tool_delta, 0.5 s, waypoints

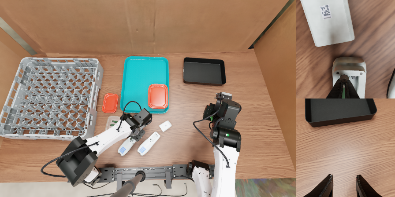R 300 711 243, 20 70 69, 97 -2 -26, 21. L -80 898 152, -1 100 2, 76 3 -65, 5. Camera 945, -1 93 37, 100 1 0

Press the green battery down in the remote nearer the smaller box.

R500500500500500500501 L481501514500493500499
